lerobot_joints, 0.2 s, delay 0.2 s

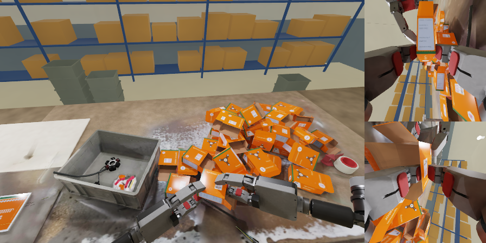R joints -13 46 -41 -83 60 -31 -75, 420 -144 188, 48 80 -36, 19 31 93, 17. L joints -72 -93 143 -72 12 -26 91, 400 -79 166, 56 -83 2, -2 -3 -100, 42. Torso joints 143. Base. Camera 75 -1 788, 78 0 -63, 0 -100 0
{"right_j1.pos": -12.9, "right_j2.pos": 46.3, "right_j3.pos": -41.0, "right_j4.pos": -83.5, "right_j5.pos": 59.9, "right_j6.pos": -30.5, "right_j7.pos": -75.4, "right_grip.pos": 16, "left_j1.pos": -71.8, "left_j2.pos": -93.0, "left_j3.pos": 142.7, "left_j4.pos": -72.3, "left_j5.pos": 12.2, "left_j6.pos": -26.5, "left_j7.pos": 91.3, "left_grip.pos": 40, "t1.pos": 142.8, "forward.pos": 0.0, "left.pos": 0.0, "turn_left.pos": 0.0}

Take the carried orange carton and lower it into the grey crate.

{"right_j1.pos": -10.9, "right_j2.pos": 44.1, "right_j3.pos": -44.0, "right_j4.pos": -83.7, "right_j5.pos": 58.2, "right_j6.pos": -32.9, "right_j7.pos": -73.6, "right_grip.pos": 28, "left_j1.pos": -71.8, "left_j2.pos": -93.0, "left_j3.pos": 142.7, "left_j4.pos": -72.3, "left_j5.pos": 12.2, "left_j6.pos": -26.5, "left_j7.pos": 91.3, "left_grip.pos": 39, "t1.pos": 142.8, "forward.pos": 0.0, "left.pos": 0.0, "turn_left.pos": 0.1}
